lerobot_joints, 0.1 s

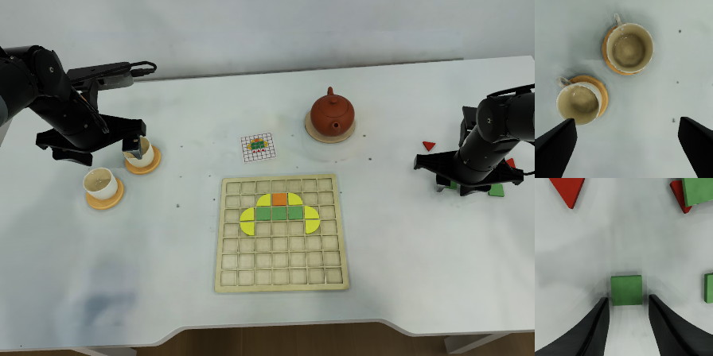R joints 10 113 -63 -3 35 15, 371 -305 13, 12 -3 -99, -26 -96 -1, 34. L joints 8 108 -83 -2 59 -8, 411 288 120, 17 -2 -98, 6 -100 3, 83. Camera 20 -2 630, 54 4 -84, -3 -100 -7
{"right_j1.pos": 10.3, "right_j2.pos": 112.7, "right_j3.pos": -62.8, "right_j4.pos": -3.4, "right_j5.pos": 34.7, "right_j6.pos": 15.3, "right_grip.pos": 34, "left_j1.pos": 8.3, "left_j2.pos": 108.3, "left_j3.pos": -82.8, "left_j4.pos": -2.2, "left_j5.pos": 58.7, "left_j6.pos": -8.2, "left_grip.pos": 84}

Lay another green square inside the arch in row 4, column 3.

{"right_j1.pos": 10.6, "right_j2.pos": 112.7, "right_j3.pos": -62.8, "right_j4.pos": -4.2, "right_j5.pos": 34.6, "right_j6.pos": 16.1, "right_grip.pos": 13, "left_j1.pos": 8.3, "left_j2.pos": 108.3, "left_j3.pos": -82.8, "left_j4.pos": -2.2, "left_j5.pos": 58.7, "left_j6.pos": -8.2, "left_grip.pos": 84}
